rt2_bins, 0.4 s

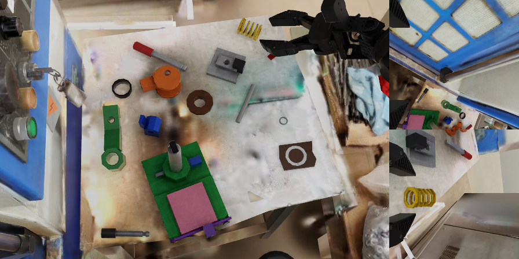R 498 -550 43, 80 32 -51, 37 -93 1, 62. L 265 234 528, 54 -9 -84, -16 -99 0, 108. Camera 169 35 1039, 26 -26 -93, -71 -71 0

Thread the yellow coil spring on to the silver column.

0 129 124 127 130 127 125 108 128 128 128 128 128 128 0
